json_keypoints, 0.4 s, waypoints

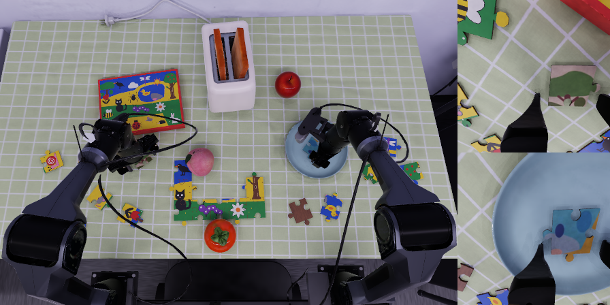R 360 -278 19, -2 0 -100, 79 -62 -2, 70. L 349 242 18, -2 0 -100, 59 -81 -2, 70. Camera 149 -3 848, 25 -1 -97, -2 -100 0
{"right": {"points": [362.4, -278.0, 138.5, 324.8, -250.1, 19.2, 395.5, -305.5, 17.8]}, "left": {"points": [351.8, 241.4, 137.8, 375.4, 205.4, 17.0, 322.3, 278.6, 18.6]}}

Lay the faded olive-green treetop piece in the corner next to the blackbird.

{"right": {"points": [362.5, -278.7, 128.1, 326.6, -250.5, 8.6, 395.6, -306.7, 7.7]}, "left": {"points": [351.4, 241.4, 131.2, 374.7, 205.3, 10.5, 323.2, 278.8, 12.0]}}
